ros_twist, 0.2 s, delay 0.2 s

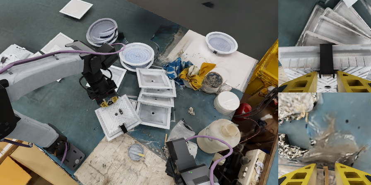R 205 -100 10, 20 3 -98, 21 -98 1, 22. L 241 244 94, -6 -31 -95, 89 -44 9, 24. Camera 95 1 689, 37 26 -89, 57 -82 0

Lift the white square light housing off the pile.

right_twist: {linear: {x: -0.005, y: 0.002, z: 0.049}, angular: {x: -0.11, y: 0.52, z: 0.01}}
right_gripper: {position: 0.023}
left_twist: {linear: {x: 0.000, y: 0.000, z: 0.000}, angular: {x: 0.00, y: 0.00, z: 0.00}}
left_gripper: {position: 0.000}
